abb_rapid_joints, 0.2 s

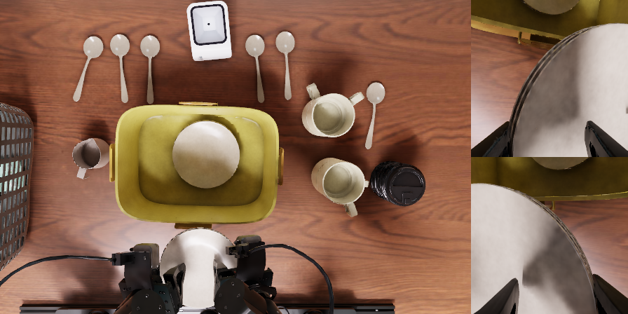R joints 43 67 59 -54 -5 46, 195 -48 206, 28 38 -88, 3 -92 -39, 48. L joints -43 62 59 -57 4 -52, 186 60 215, 31 -36 -88, 9 -91 41, 48. Camera 458 -52 1018, -7 -1 -100, 1 -100 1
T_ROB_R: MoveAbsJ [43.2,66.9,58.7,-53.5,-4.8,46.5], vmax, fine, tool0;
T_ROB_R: g_MoveTo 48.4;
T_ROB_L: MoveAbsJ [-43.2,62.2,58.5,-57.2,3.7,-52.3], vmax, fine, tool0;
T_ROB_L: g_MoveTo 47.8;

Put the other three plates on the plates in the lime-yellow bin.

T_ROB_R: MoveAbsJ [33.9,76.3,68.4,-52.0,-16.0,35.8], vmax, fine, tool0;
T_ROB_R: g_MoveTo 47.7;
T_ROB_L: MoveAbsJ [-33.3,73.3,67.9,-55.2,14.9,-40.8], vmax, fine, tool0;
T_ROB_L: g_MoveTo 47.6;
